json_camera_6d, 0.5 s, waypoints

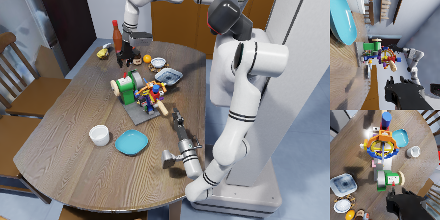R -195 -221 1001, -26 65 71, -83 23 -51, 31. L 43 16 874, -24 -81 53, 8 -56 -82, 31. Camera 807, -1 -70 -71
{"right": {"position": [-0.195, -0.221, 1.001], "rotation": [0.498, 0.722, -0.480, -0.828, 0.233, -0.509], "gripper": 0.031}, "left": {"position": [0.043, 0.016, 0.874], "rotation": [-0.966, 0.154, -0.205, 0.085, -0.563, -0.822], "gripper": 0.031}}

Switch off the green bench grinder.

{"right": {"position": [-0.192, -0.232, 0.991], "rotation": [0.494, 0.725, -0.480, -0.830, 0.229, -0.508], "gripper": 0.030}, "left": {"position": [0.055, 0.017, 0.865], "rotation": [-0.967, 0.157, -0.202, 0.080, -0.566, -0.821], "gripper": 0.032}}
